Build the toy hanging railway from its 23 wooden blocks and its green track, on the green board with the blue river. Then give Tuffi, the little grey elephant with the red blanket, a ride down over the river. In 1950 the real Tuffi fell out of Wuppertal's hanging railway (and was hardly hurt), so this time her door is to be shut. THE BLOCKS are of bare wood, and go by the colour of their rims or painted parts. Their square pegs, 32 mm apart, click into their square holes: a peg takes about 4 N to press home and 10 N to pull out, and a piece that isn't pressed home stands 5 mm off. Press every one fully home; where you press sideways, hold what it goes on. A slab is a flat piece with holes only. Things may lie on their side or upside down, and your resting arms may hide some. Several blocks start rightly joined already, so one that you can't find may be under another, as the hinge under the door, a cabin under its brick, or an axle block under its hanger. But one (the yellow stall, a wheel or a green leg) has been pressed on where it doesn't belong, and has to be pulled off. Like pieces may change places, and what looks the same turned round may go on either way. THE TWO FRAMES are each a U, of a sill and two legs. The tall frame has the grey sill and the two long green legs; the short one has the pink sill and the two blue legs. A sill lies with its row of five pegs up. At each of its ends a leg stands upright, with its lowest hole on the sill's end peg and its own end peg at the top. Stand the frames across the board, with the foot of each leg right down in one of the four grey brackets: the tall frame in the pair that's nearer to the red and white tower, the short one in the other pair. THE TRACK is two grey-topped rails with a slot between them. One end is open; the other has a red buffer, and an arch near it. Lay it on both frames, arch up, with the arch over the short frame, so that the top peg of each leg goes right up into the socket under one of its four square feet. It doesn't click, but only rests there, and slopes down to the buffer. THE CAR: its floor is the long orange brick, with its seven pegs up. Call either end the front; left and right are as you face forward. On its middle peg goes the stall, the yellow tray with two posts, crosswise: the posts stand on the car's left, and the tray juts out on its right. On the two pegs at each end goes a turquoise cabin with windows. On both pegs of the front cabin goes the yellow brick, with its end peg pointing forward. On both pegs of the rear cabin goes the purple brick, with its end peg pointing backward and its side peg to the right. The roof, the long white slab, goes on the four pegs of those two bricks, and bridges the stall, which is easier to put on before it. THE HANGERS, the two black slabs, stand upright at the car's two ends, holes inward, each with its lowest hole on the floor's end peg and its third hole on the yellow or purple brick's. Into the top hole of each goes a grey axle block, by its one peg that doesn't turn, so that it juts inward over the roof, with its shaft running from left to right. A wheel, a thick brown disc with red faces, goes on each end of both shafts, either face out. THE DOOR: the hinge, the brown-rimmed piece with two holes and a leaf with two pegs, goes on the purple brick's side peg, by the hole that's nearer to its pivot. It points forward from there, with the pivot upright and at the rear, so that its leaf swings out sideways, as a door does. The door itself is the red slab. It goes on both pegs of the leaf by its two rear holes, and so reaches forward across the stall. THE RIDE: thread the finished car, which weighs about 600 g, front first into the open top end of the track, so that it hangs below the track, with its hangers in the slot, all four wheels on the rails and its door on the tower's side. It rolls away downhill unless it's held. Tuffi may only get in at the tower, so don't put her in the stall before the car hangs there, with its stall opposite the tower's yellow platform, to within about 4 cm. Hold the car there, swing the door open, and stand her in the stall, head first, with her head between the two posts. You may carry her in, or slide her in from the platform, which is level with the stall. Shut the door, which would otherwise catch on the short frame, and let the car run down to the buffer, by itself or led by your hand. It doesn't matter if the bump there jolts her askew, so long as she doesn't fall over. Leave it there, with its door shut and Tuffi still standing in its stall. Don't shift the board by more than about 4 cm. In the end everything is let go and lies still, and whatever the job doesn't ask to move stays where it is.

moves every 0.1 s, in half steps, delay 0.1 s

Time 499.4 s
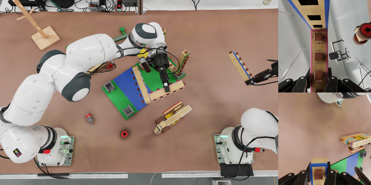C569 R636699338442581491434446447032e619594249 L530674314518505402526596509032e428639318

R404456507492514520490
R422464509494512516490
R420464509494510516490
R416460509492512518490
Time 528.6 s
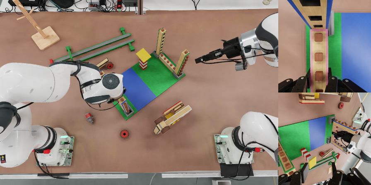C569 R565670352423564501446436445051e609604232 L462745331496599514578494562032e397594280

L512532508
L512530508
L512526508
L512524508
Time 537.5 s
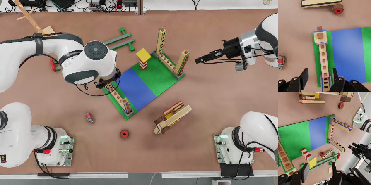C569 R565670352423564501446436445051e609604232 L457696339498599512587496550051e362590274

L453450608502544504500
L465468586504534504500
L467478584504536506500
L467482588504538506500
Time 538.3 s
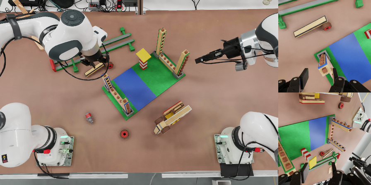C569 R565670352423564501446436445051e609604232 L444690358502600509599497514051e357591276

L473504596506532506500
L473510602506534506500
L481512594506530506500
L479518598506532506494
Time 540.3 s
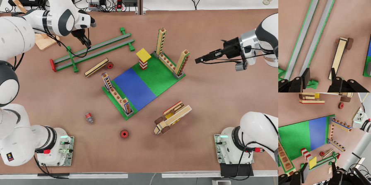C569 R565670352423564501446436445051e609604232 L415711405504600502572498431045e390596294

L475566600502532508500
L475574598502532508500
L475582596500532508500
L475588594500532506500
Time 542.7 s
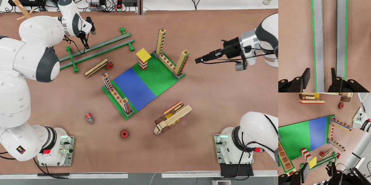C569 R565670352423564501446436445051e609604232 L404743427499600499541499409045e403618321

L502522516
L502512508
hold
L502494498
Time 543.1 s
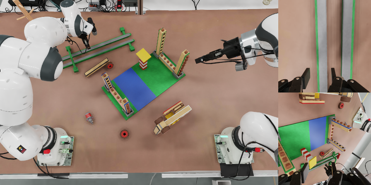C569 R565670352423564501446436445051e609604232 L404747430499600500541500409045e404621324

L502490496
L500492494
L500494492
L500494492
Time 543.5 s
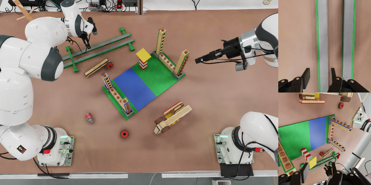C569 R565670352423564501446436445051e609604232 L405747430499600500541500409045e404621324

L500494492
L498494492
L498494492
L498496492
L498498490
L498500492
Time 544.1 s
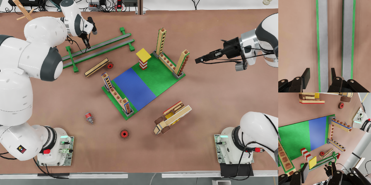C569 R565670352423564501446436445051e609604232 L405746430500600500541500409045e403621324

L498502494
hold
hold
hold
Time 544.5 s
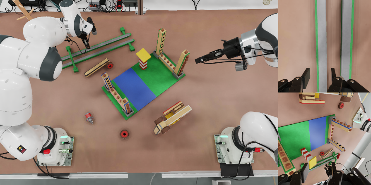C569 R565670352423564501446436445051e609604232 L404746429500600500542500409045e403620324

hold
L502506502
L502512502
L502520502
L500526504502502500500
L500532506
L500536508
L500540512
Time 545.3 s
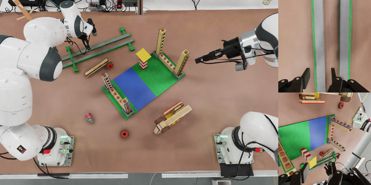C569 R565670352423564501446436445051e609604232 L405747428500600499541499409045e403620324

L500544514
L498544516
L498544518
L498540518
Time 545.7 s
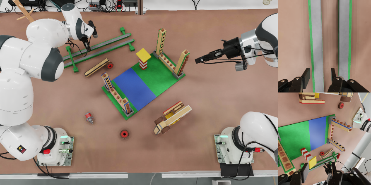C569 R565670352423564501446436445051e609604232 L405751427500600499540499409045e404622324

L498538518
L498532520
L498530520
L498526520
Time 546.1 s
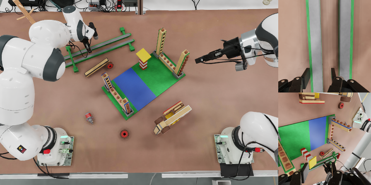C569 R565670352423564501446436445051e609604232 L405754427500600499540499409045e405623325

L498524522
L498522522
L498520522
L500520522502500500492
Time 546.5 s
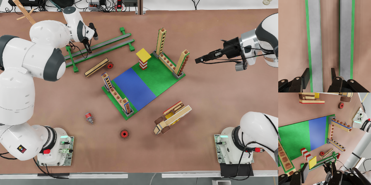C569 R565670352423564501446436445051e609604232 L405755427500600499541499409045e405624326

L500520522502500500492
L500518520502500500493
L500514516
L500508510
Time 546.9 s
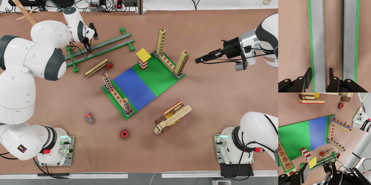C569 R565670352423564501446436445051e609604232 L404757429500600500541500409037e405625327

L502500506
L502496502
L502494498
L500496494
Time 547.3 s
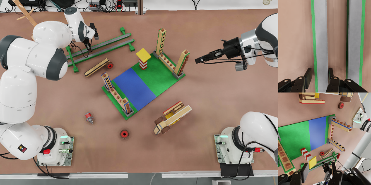C569 R565670352423564501446436445051e609604232 L405758430499600500540501409038e405627328

L500496494
L500498494500498500493
L500498494500498500493
L500498494500498500493
L498496494
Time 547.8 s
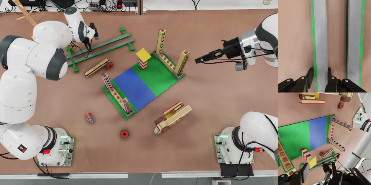C569 R565670352423564501446436445051e609604232 L405758430500600500540501409031e405627328

L498496494
L498496494
L498496494
L498496494
L500496496
L500496496
L500496498500500500492
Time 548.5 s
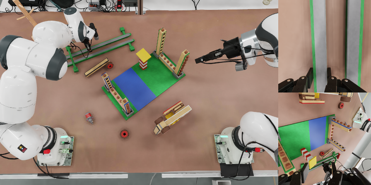C569 R565670352423564501446436445051e609604232 L404758430500600500541500409031e405626328

L500498500500500500492
L500498500500500500492
hold
hold
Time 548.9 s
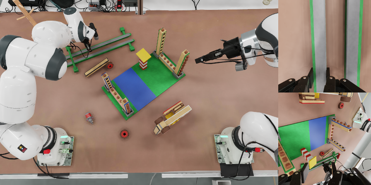C569 R565670352423564501446436445051e609604232 L404757430500600500541500409026e405626328

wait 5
L500500500500500500474
hold
hold
hold
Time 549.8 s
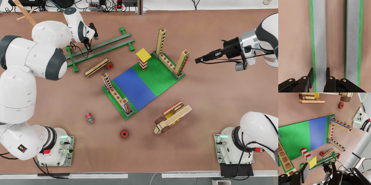C569 R565670352423564501446436445051e609604232 L404757430500600500541500409026e405626328

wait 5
L500498500
L500494500
L500490500
L500484500
L500476500
L500468502
L500462500
L500458500
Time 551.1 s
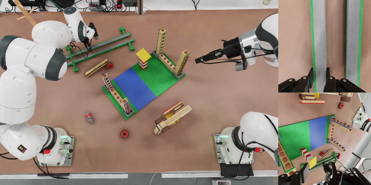C569 R565670352423564501446436445051e609604232 L404756430500600501541501409026e405625327

L500458498
L500458496
L498468496
L498476496
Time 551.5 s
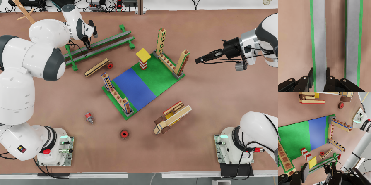C569 R565670352423564501446436445051e609604232 L405752430501600501541501409026e404623326

L496484496
L496488496
L496488498
L496488498
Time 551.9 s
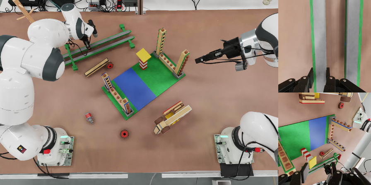C569 R565670352423564501446436445051e609604232 L405751430501600501541501409026e404622325

L496488500
L496488500
L496492502
L498498502
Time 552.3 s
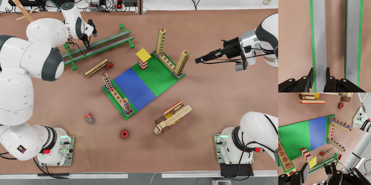C569 R565670352423564501446436445051e609604232 L405750429500600500541500409026e404622325

hold
L500504502
L500504502
L500504502
L500504502
L500504502
L500504502
L500504502
L500504502
R508494506502500502519 L500490502
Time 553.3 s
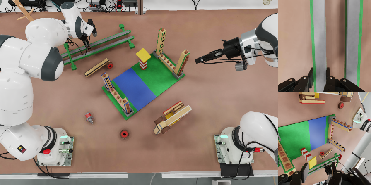C569 R565670352423564501446436445051e609604232 L405749429500600500541500409026e404621324

R514488514506500504519 L500478502
R526478526510500506517 L502454502
R538470538514500508505 L504432500
R551462551518500512500 L512410488500496498490
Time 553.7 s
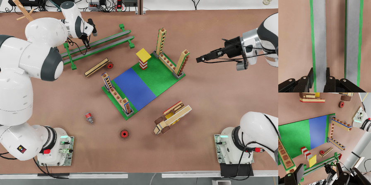C569 R566668353423563502447437444070e610604232 L404748430499600500541500409026e403621324

R561458559520500514500 L522398474500494498490
R550470549516498512500 L522418472
R549470553516498512500 L530424456502494496490
R549468555516496514500 L533430446502492496490
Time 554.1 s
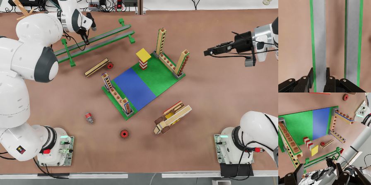C569 R573662359420559510448440439070e610603233 L407735429500600500543500410026e402615320

R540474546512496512500 L525448450500494498490
R545470552514496514500 L531442442500494496490
R547468554514496514500 L535436438
R538474546512494514500 L529446448
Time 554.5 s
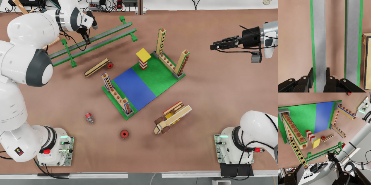C569 R579658365418555515451443434070e612601237 L411728424500600501546501411026e401610313

R538474544510496514500 L535440444
R536474542510494514500 L539434440502502494490
R528480532508494510500 L531446450
R528480528508494510500 L535440446502504494490
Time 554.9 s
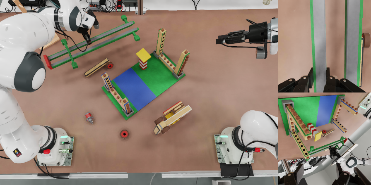C569 R584654370415550518453445431070e614598241 L415721418500600501547501412026e399605307

R526480526508494510500 L539434440500506494490
R520484522506494510500 L531446450500506496490
R520486520506494510500 L537440446500508494490
R520488520504494508500 L541434444502510494490
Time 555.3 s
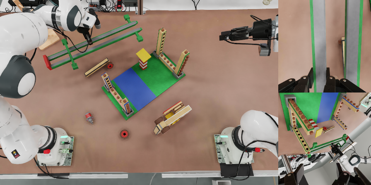C569 R586652373414548520454447429070e615597243 L420713412501600501545501411026e395600301

R518492518504496508500 L532448452500508494490
R514494514502496506500 L539440446500510494490
R512496510502496506500 L543436444500512492490
R510498508500494506500 L534446454502510494490
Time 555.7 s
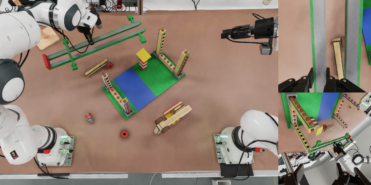C569 R587651375414546520455447428070e616596245 L425705406502600501540500408026e391596295

R508498508500494506500 L543442448502512492490
R508498508500494506500 L547438442502512492490
R508498508500496504500 L541450450500510494490
R506500508 L549444446500510492490
